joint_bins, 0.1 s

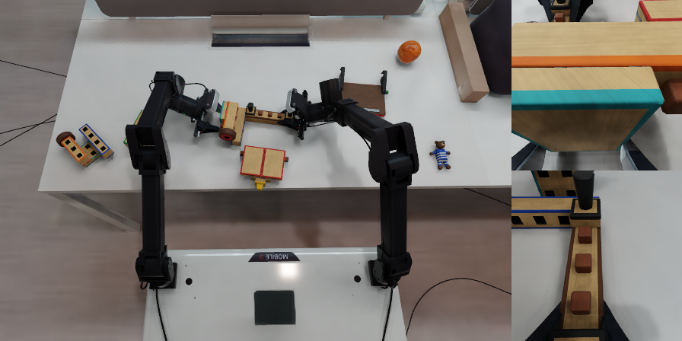R joints 14 135 96 -16 -52 -50, 488 -42 21, 14 86 -50, 99 -16 0, 31. L joints -1 154 136 -84 59 108, 475 152 28, -13 -86 -50, -99 16 -2, 63. Camera -42 57 907, 36 -1 -93, -1 -100 1

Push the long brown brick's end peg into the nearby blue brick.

128 128 128 128 128 128 0 127 127 124 132 128 126 66
